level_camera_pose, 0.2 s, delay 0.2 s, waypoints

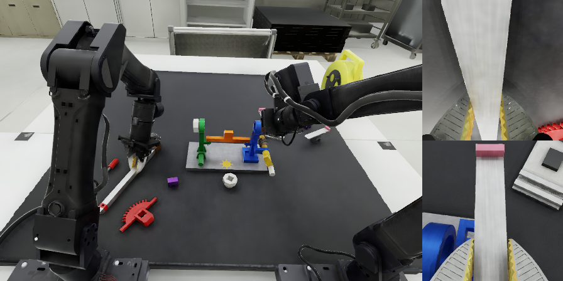R 183 381 515, -9 71 70, 99 -1 13, 20. L -205 503 449, -18 87 -45, 93 -1 -38, 15. Camera 522, 2 65 76, 100 -4 0
R546595379491571570599499513020 L449626362482587455593499462015

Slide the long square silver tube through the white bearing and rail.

R546595379491571569599501512000 L449620362482588455593500462000
